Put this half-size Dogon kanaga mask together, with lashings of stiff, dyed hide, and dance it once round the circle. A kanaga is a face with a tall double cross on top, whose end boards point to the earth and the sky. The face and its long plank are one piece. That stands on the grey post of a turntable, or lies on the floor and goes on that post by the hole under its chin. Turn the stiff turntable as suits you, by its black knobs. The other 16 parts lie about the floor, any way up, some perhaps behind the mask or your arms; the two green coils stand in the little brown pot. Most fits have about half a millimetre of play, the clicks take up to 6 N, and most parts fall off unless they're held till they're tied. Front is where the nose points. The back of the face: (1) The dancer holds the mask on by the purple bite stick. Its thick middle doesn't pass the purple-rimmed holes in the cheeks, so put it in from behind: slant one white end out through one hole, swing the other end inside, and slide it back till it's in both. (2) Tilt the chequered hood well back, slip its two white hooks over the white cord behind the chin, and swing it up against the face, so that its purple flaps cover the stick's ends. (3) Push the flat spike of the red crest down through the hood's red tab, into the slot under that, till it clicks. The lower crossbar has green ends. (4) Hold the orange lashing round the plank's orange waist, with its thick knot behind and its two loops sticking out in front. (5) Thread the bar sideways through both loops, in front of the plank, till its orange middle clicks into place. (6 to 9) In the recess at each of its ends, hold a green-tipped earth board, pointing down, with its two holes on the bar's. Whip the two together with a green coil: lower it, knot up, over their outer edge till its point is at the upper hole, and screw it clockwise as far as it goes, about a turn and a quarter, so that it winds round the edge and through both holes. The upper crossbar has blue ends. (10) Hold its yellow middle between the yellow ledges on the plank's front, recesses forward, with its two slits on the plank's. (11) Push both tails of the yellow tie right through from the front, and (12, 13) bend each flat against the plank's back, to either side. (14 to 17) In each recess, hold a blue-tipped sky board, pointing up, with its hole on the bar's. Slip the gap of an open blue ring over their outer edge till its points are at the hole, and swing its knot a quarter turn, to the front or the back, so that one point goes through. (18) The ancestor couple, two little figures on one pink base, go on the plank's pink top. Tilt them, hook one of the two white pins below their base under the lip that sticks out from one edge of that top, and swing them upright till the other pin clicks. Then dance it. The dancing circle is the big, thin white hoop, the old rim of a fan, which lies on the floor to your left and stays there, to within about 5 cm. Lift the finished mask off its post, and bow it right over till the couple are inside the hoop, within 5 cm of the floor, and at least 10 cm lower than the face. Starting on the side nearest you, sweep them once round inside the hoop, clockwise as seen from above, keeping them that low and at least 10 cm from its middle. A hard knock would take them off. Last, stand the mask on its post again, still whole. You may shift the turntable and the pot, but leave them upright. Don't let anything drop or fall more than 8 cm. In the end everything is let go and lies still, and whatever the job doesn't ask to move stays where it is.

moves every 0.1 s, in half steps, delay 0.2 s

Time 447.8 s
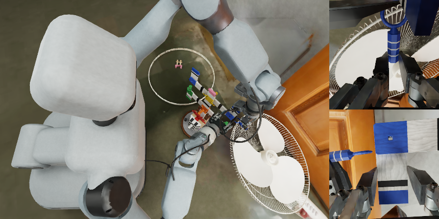C568 R580701330573524564434500576041e501699195 L594708312517597482576499566013e521579364

L492500510
L492498510
L492500510
L494504508
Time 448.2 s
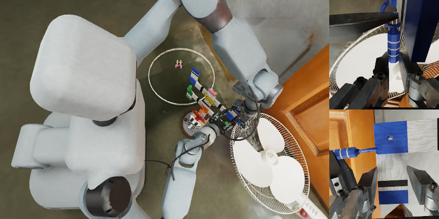C568 R580701330573524564434500576041e501699195 L592708314516597482575500566013e521579366

L494506508
L494508508e500506514
L494510508e502506514
L494510506
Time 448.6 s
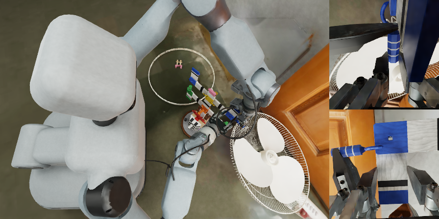C568 R580701330573524564434500576041e501699195 L591709315517597482575499566013e520579367

L494510506
L494512506
L496508504
L496504502
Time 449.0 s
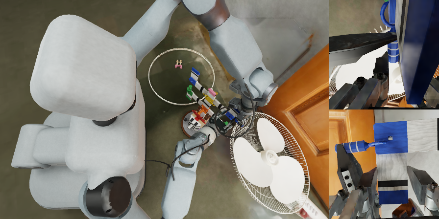C568 R580701330573524564434500576041e501699195 L590711316517597482575499566013e520579369

hold
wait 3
L504502506500484500490
L508502512502468502490
L506502514502466502490
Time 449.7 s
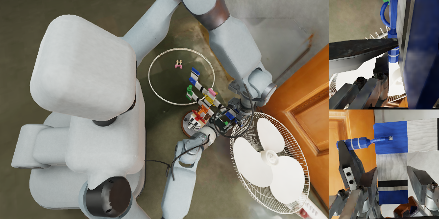C568 R580701330573524564434500576041e501699195 L590711317517597482574499568013e521580368

L510500514502466500490
L508500514502466500490
L508500514502466500490e502502502
L506500514500466502490e504506510
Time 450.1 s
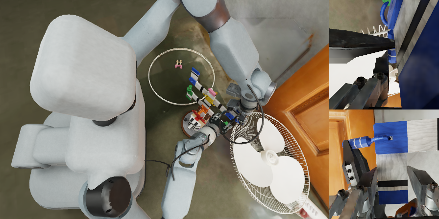C568 R580701330573524564434500575041e501699195 L592712320520597488554499584013e521579367

L504500514500466502490
L504502516500466500490
L504500516500466500490e504510512
L502500516502466502490e506516524
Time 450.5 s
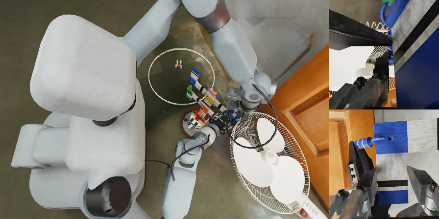C568 R580701330573524564434500575041e501699195 L593712323522597494530500595013e521579366

L500502514500466502490
L500502516500466500490
L500502518500464500490e506514516
L498500516500464502490e508520526
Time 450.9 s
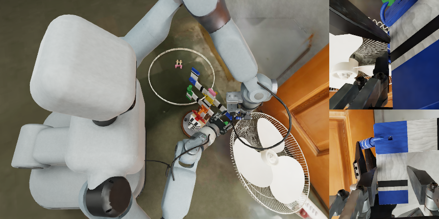C568 R580701330573524564434500575041e501699195 L594712326523597500504499600013e522581368

L498502514498466502490
L496502514500466502490
L496502516500464502490
L494502516500466500490e508520522
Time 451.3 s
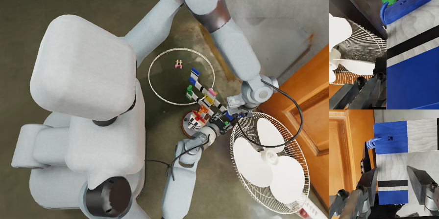C568 R580701330573524564434500575041e501699195 L594712329521598505477500597013e523583371

L494502514500466500490e509524530
L492502512498466502490
L492502512500468502490
L494502508500480500490
